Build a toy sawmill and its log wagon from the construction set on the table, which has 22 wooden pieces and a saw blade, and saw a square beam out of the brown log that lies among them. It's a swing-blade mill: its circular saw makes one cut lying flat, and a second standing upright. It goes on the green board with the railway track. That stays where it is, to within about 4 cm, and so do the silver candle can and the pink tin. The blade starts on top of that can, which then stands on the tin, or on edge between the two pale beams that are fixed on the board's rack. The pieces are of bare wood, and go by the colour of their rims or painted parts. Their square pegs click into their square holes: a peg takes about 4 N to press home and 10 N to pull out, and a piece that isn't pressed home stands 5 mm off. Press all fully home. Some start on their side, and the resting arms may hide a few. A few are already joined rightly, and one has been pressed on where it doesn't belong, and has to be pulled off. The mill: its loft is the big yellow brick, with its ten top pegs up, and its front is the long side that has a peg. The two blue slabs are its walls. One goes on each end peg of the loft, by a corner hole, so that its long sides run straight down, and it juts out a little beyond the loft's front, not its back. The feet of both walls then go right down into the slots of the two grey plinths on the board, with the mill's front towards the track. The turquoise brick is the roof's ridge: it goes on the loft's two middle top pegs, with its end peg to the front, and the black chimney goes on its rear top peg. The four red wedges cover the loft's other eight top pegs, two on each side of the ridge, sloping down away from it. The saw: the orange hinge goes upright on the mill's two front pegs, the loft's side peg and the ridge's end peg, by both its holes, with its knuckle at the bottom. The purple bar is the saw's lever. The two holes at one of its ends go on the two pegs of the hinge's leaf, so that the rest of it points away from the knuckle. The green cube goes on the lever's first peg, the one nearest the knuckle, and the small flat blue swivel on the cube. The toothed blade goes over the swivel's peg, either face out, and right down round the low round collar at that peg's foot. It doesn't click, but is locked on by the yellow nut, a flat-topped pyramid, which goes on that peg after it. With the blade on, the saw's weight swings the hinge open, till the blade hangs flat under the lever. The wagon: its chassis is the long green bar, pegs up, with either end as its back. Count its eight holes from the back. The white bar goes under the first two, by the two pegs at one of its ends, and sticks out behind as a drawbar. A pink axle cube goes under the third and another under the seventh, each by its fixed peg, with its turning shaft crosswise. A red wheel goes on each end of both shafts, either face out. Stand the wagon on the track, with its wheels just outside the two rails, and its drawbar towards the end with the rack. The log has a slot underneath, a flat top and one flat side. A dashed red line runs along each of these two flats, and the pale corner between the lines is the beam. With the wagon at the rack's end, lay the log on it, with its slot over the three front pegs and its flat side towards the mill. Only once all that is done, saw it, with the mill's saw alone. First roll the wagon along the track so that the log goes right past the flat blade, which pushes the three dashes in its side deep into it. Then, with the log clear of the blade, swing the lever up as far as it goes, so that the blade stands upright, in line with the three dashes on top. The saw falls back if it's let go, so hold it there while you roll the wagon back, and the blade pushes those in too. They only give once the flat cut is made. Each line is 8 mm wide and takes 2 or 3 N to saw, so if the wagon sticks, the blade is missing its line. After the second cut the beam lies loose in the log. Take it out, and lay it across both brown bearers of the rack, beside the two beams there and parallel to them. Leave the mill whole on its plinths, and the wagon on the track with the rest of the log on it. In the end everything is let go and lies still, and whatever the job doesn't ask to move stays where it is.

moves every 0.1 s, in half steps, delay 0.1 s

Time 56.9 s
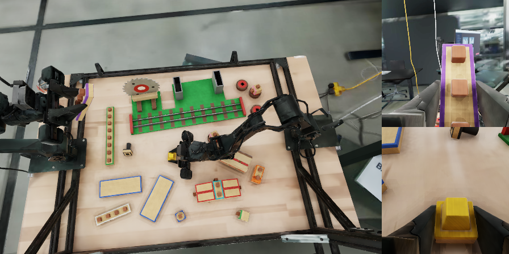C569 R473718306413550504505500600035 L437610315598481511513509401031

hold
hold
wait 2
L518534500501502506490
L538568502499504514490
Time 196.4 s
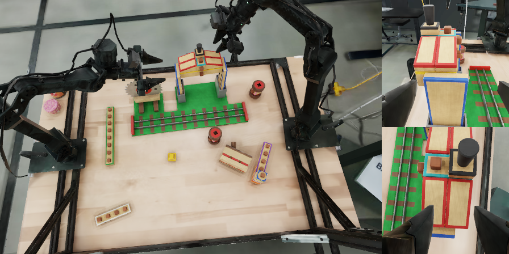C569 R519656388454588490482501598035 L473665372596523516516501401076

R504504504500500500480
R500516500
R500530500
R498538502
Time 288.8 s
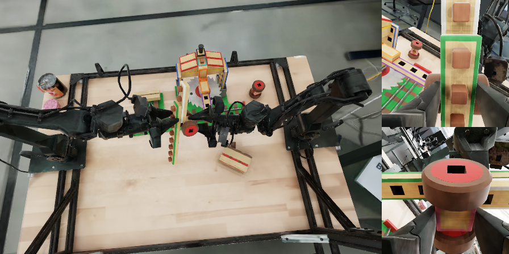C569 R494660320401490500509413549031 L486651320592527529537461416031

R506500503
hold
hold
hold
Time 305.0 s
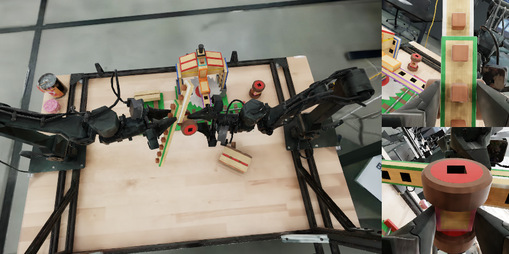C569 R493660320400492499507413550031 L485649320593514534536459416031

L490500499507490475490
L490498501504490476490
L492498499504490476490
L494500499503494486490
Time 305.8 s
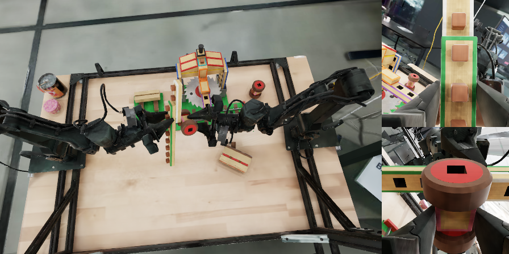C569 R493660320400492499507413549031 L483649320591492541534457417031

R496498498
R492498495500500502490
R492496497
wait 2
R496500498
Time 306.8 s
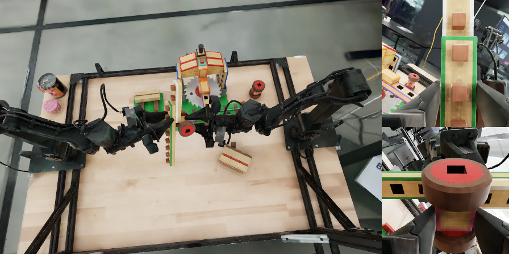C569 R491659319400491499507413549031 L483649320591492541534457417031

hold
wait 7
R500502502
hold
R496500500
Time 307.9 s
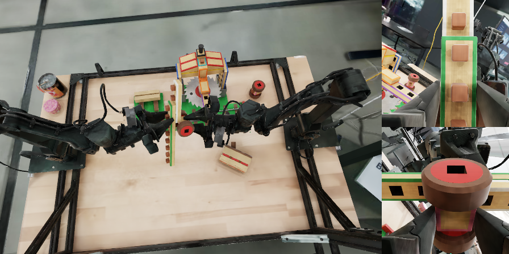C569 R490659319400491499508413549031 L483649320591492541534456417031

R494498499
R494498497
R498500500
hold
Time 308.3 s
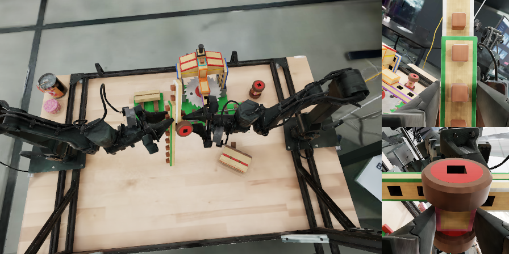C569 R489658319400491499508413549031 L483649320591492541534456417031

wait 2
R498498498
R494496497 L502502500
R492496497
R492496495502500502490
R494494497 L500504502
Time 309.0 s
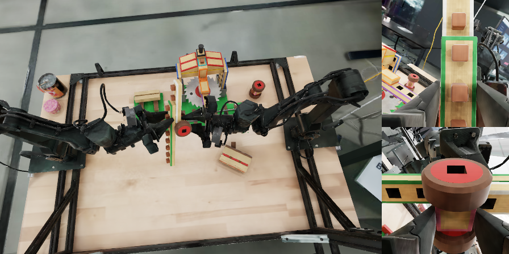C569 R488658319400491499508413549031 L483649320591492541534456417031

R494494497
R494494497 L502504502
R496494498
R500494498
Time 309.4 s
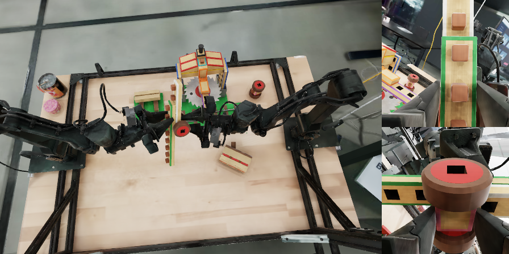C569 R488658318400491500508413549031 L483649320591492541534456417031

hold
R498496498
hold
R500496498
R500494498
R498496498
R498496498
hold
R500496498
R500494498
R498496498
hold
R498496498
R500498500 L500500498
R502502502
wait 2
L498500500500500500514
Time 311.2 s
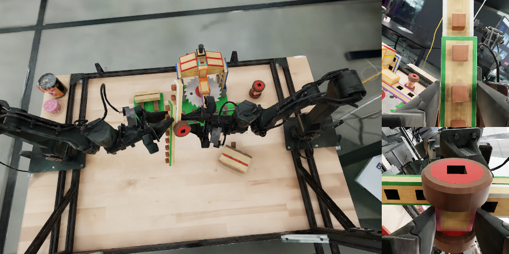C569 R488658318400490500508413549031 L483649320591492541534456417031

L498500500500500500514
L500500500500500500513
hold
hold
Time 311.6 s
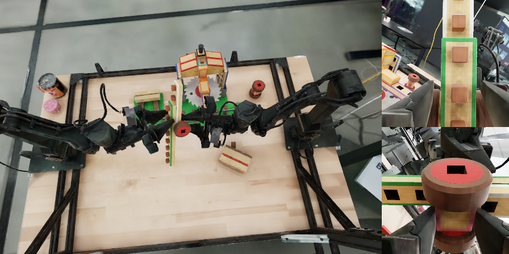C569 R488658318400490499508413549031 L483649320591492541534456417044

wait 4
L477504490
L454506479
L446538460495504512500
L449562447492510519500
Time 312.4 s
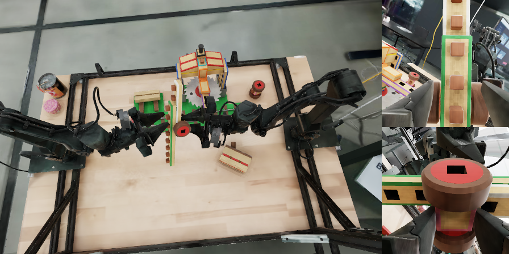C569 R488658318400490499508413549031 L477650317591493541534456417044

L466594438487516531500
L482610436484520537500
L491596447487516533500
L494576457489514525500
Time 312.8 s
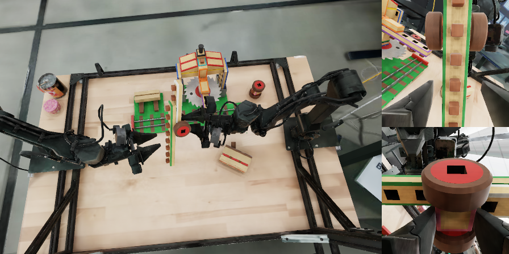C569 R488658318400490499508413549031 L471668305594515531534456417044

L498538478495508512500
L499514494
hold
hold
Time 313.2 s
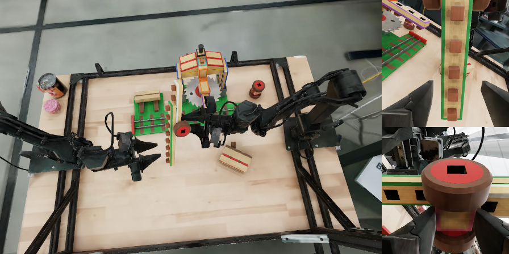C569 R488658318400490499508413549031 L470675301594524525534455417044

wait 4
L520504506502498500500
L533508511
L531504509500500502500
L525504507
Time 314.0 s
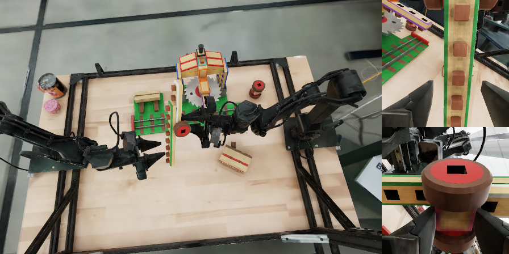C569 R488658318400490499508413549031 L474676303593524527535457417044

L523504506
L521504506
L518502506
L512502503
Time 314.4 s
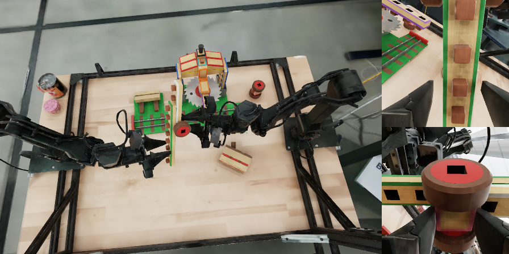C569 R488658318400490499508413549031 L478677304593525527535457417044

L510502501
L510500503
L510500503
L510500503
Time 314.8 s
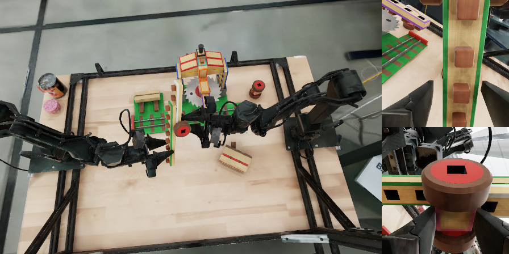C569 R488658318400490499508413549031 L480678305593525527535457417044

L510502503
L508502503
L504500500502500500460
L500498498502500500460
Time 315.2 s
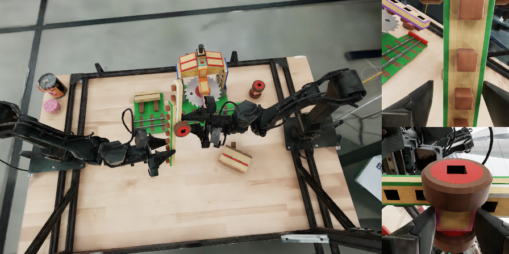C569 R488658318400490499508413549031 L482678305593525527535457417038

L500496500500500498467
L500498500500500500469
L500502500500500500469
L500500498500500500469
hold
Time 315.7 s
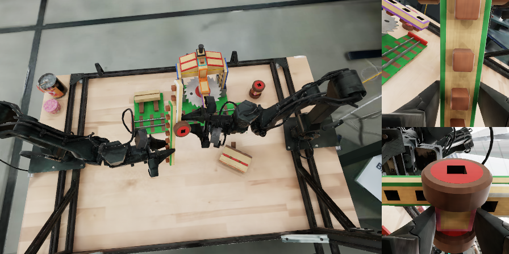C569 R488658318400490499508413548031 L482678305593525526535457417031

hold
hold
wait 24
R500500500498500498515
R500498502498500500515
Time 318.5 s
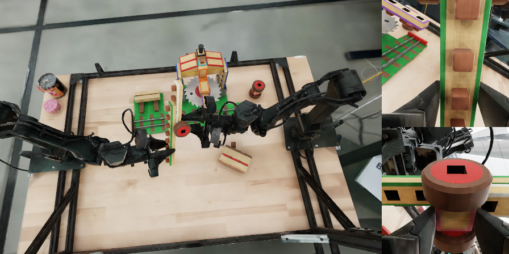C569 R488658318400490499508413548031 L482678305593525526535457417031

R500500502500500500513
hold
hold
hold
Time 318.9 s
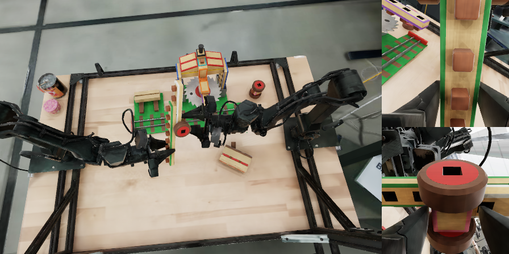C569 R488658318401490499508413549044 L482678305593525527535458417031

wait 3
R526504499
R554510499
R571522533501496488509 L508482483519514492490
R572528567502492476509 L514464463538530482490
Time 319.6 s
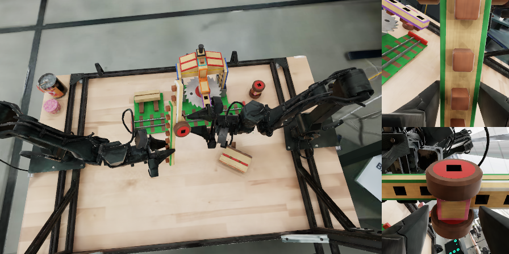C569 R495659319400491499507413549046 L482678304593524526534459416031

R580538586492488463506 L517450447555542475490
R590544587482486458500 L520448442561546474490
R605546577474490461500 L520446440561546474490
R614546566470494463500 L520444438561546472490
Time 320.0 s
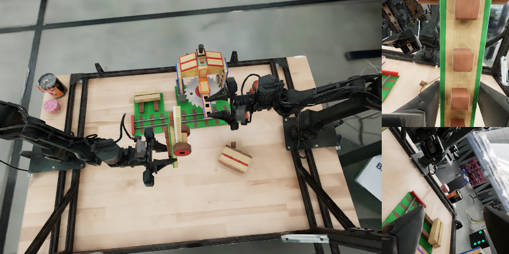C569 R512666336401514491483419556053 L486668294600503502503489401031

R608548565473500465500 L518450445555542475490
R599552574481504466500 L515458455548536479490
R592554584491508467500 L507478475525520488490
R587556595497512466500 L503494490508506497490
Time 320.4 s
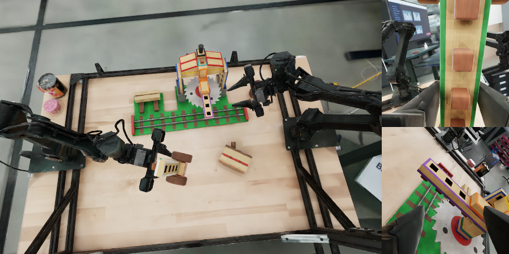C569 R533675350407535488467436569053 L489659284596492473476524406031

R585550591497514472500
R586542587498514478500
R597530574489516487500
R606518563480516494500
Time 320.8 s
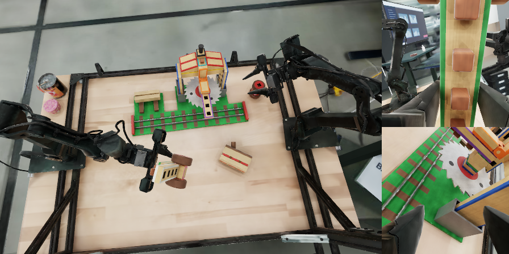C569 R551684367414551495463445574053 L489659283596492472475525407031

R607524559470514495500
R603540555461512492500
R586562545449508489500
R571576533439504488500
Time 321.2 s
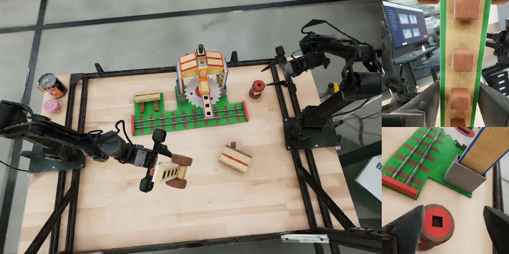C569 R571691378416553491468465588053 L489659283596492472475525407031

R549572515443498490500
R540562506452496495500
R522534500476496498500
R508510501492500499500
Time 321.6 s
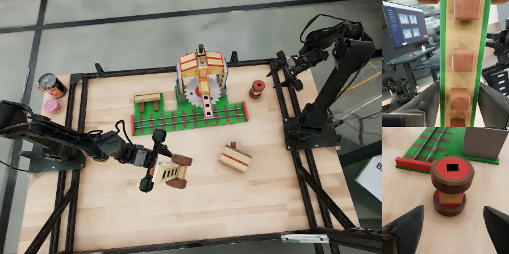C569 R580703381419551472466498594053 L489659283596492472475525407031

hold
hold
hold
hold
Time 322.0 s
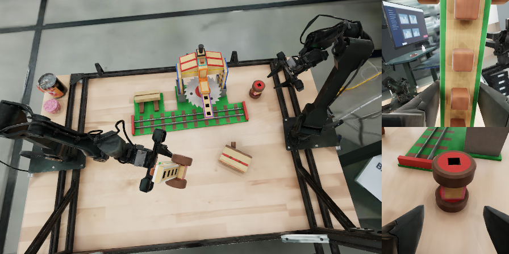C569 R581704381419550470466501594053 L489659283596492472475525407031

R477514492502498500500
R451528485
R443534482500498502491
R449532485500500502491
R461524486500500502494
